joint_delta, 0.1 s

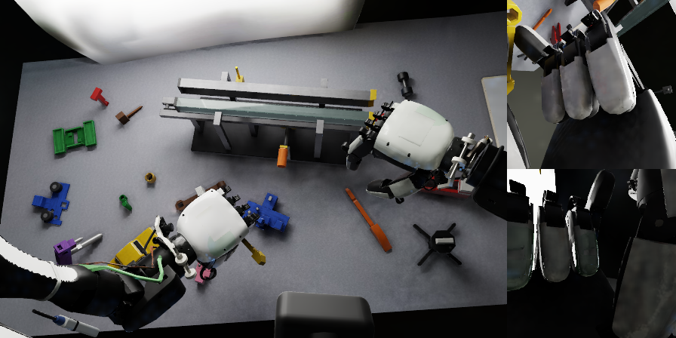R joints -38 -39 47 -30 41 -19, 335 -65 183, -54 72 -43, -69 -67 -27, 29, tips 48 100 69, 50 47 74, 23 76 8, 36 74 -7, 49 74 -22. L joints 75 -44 26 -8 -67 87, 240 137 94, -14 -53 -84, 77 -59 24, 6, tips 27 -94 60, 26 -61 63, 13 -81 3, 28 -79 -10, 44 -78 -23. Camera 142 22 852, 28 12 -95, 7 -99 -11

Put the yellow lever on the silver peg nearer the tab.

R441441501612591440498t500499500i500501500 L512511504465438436494t500499500i500500500
